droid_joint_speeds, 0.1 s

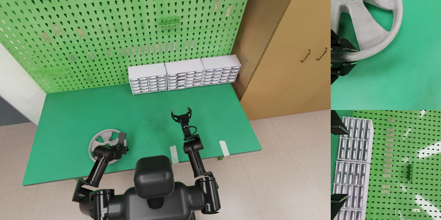R joints -12 -9 9 -87 -6 -2 -3, 651 -203 261, 98 11 14, 10 -99 8, 107. L joints -16 38 -24 -103 63 69 31, 480 242 33, 50 -6 -86, -27 -96 -9, 19. Camera -128 -49 1390, 56 -4 -83, -11 -99 -3

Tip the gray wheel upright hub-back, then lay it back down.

[0.00, 0.00, 0.00, 0.00, 0.00, 0.00, 0.00, 0.00, 0.34, 0.15, 0.15, -0.52, -0.05, -0.32, 0.20, 1.00]
